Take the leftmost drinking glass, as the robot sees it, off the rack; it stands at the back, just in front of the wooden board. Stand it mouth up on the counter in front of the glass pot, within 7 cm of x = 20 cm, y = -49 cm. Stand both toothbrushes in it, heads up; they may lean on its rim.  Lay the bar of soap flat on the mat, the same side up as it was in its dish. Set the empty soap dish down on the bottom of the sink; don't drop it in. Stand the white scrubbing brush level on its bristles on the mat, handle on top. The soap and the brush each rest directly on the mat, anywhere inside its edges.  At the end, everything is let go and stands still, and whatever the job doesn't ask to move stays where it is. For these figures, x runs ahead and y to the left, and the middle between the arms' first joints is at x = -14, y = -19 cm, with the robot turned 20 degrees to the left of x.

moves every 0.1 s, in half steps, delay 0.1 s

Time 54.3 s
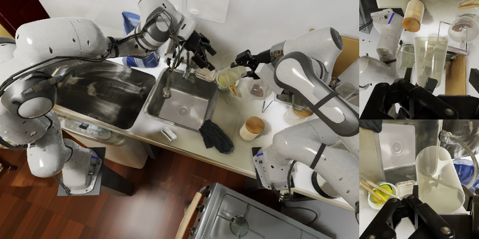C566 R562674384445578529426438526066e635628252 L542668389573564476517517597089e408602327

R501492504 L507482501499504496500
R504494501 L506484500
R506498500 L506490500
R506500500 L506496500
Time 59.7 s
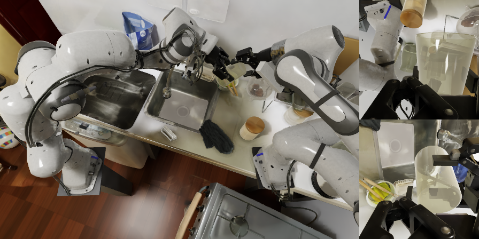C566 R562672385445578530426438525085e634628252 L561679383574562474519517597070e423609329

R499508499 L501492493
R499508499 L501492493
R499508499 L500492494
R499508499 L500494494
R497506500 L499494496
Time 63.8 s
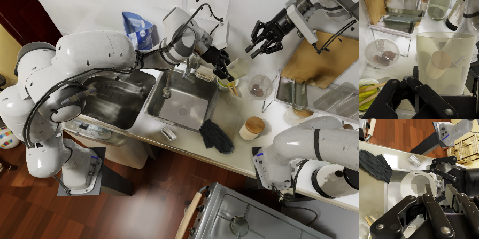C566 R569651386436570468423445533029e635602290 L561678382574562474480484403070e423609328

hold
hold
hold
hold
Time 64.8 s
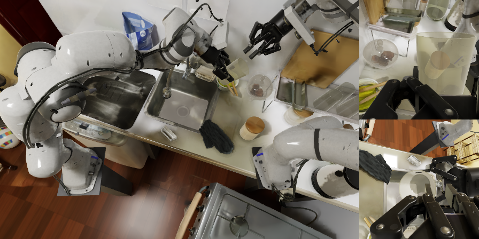C566 R567653386436570468424445533029e634602290 L561678382574562474480482404070e423609328

R466542500
R470536502
R473532501
R476530501
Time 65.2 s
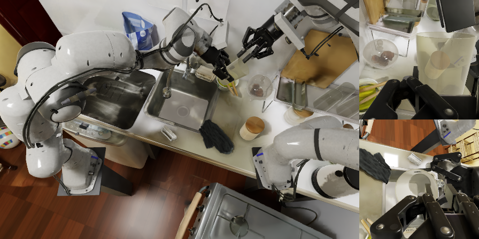C566 R563658386436570468423445533029e634601291 L561678382574562474480482404070e423609328

R477528500
R479526501
R479524501
R483520503
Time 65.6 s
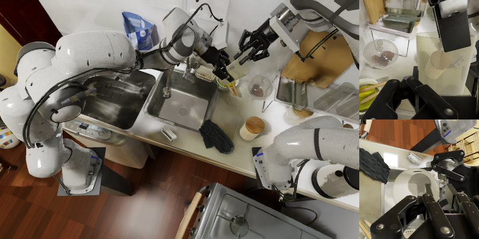C566 R560661386436570468423445533029e633601292 L561678382574562474480483404070e423609328

R484520501
R483520503
R484518501
R487516501
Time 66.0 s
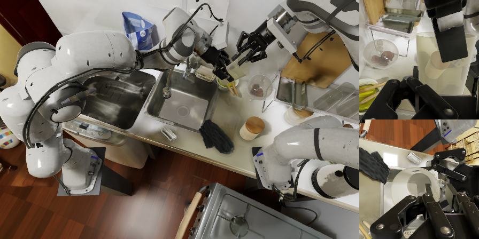C566 R559662386436570468423445533029e633601292 L561678382574562474480483404070e423609328

R490512501
R492510500
R492508500
R492508500
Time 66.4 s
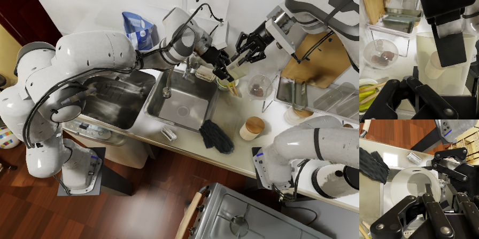C566 R559663386436570468423445533029e633601293 L561678382574562474480483404070e423609328

R493506499
R496504499503500500471
R500502497503500500471
R501498499501500501474
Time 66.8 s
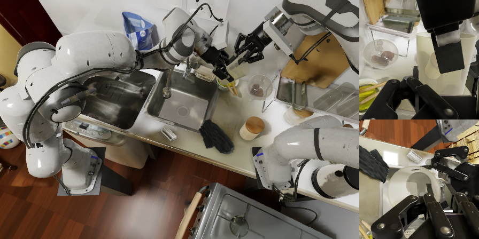C566 R557664386437571469423445533021e632601292 L561678382574562474480483404070e423609328

R501498499501500501484
R503496500501502501493 L501500496
R503496500500500500493 L501502496
R503496500500500500493 L501502496
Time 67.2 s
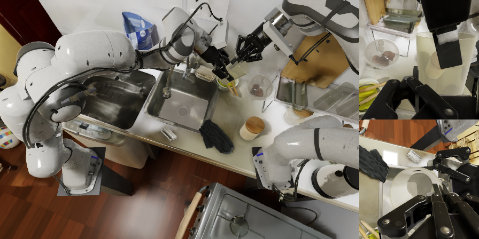C566 R557665386437571470423445533007e633601292 L561678383574562474480483403070e423609328

R503496500 L501502496
L501502496
L500502497
L500504497
L500504497
L500504497
L500504497
L500504497
L500504497
L500504497
L501504499
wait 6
L500504500500500500520
L500504500500500500520
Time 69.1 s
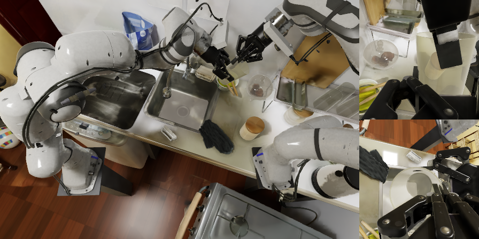C566 R558664386436571469423445532007e633601292 L561677382574562474480483404070e423609328

L500504500500500500520
L499498507503498500512
R497504497 L499494516
R499508496 L499492518
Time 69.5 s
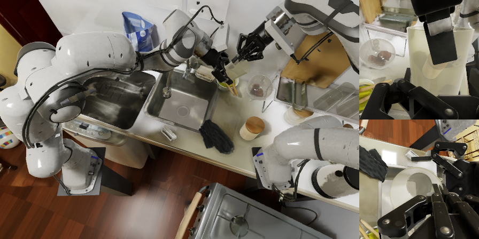C566 R558663386436571470424444533007e633601292 L561679380574562472479482404089e423609328

R499508496 L497492517
R499508496 L500492514
R497506497 L501492510
R497506497 L501494504
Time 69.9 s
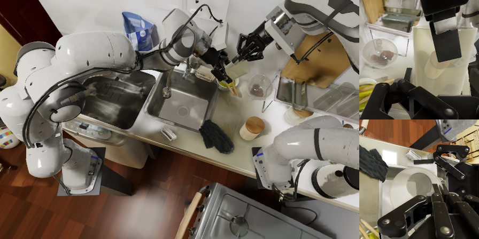C566 R558663386436571470423445532007e633601292 L561678382574562474480483404089e423609328

R497506497 L503496500
R497506497
R497504497 L484486504
L470472510
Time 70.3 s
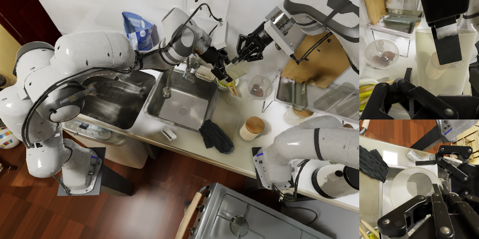C566 R558664386437571469423445532007e633601292 L561678382574562474481483403089e422609328

R513518499500502492493 L435446523500502500500
R528536497501502482493 L404426529500504500500
R555568496500502466493 L376426534514524491500
R574590494500502455493 L362432537530542484500
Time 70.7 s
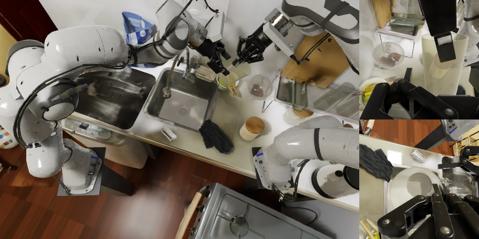C566 R560667385441574469420450532007e632601292 L555670388575561476480487403089e418607328

R588606494500502446493 L367456537548562474500
R593614497501504442493 L381478534559574469500
R595618498503504441493 L398494531566580464500
R593620500503502441493 L411498533571582463500
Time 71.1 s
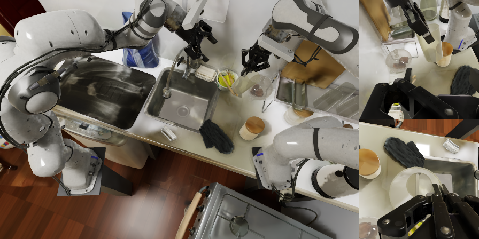C566 R573682383464587467409474532007e630601292 L537661397576558471454515412089e408603329

R583622498503502446493 L418498534572584462500
R574624500504502453493 L421492537572586459500
R554628503503502466493 L421490543575586459500
R540630503503502477493 L424492548575584459500
